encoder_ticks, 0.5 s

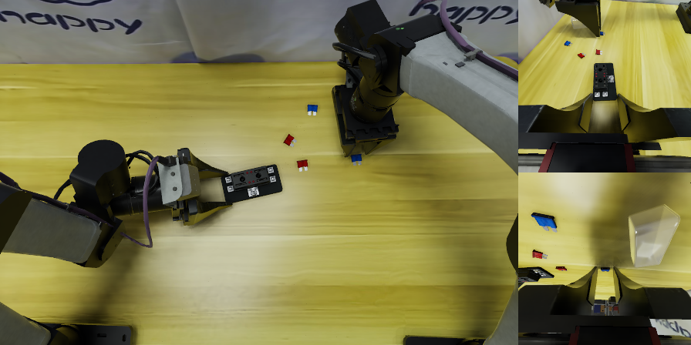R joints 24 126 93 -57 -1 16, 339 -147 15, -2 1 -100, 14 -99 -2, 32. L joints -19 113 20 67 56 22, 258 82 18, 21 -95 -24, -98 -21 0, 50. Camera 143 11 629, 23 2 -97, 3 -100 -1
2318,3484,3103,1395,2036,2227,32,1835,3334,2275,2814,2689,2298,50

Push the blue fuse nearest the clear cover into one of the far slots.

2319,3475,3100,1395,2041,2228,33,1834,3336,2275,2815,2675,2297,35
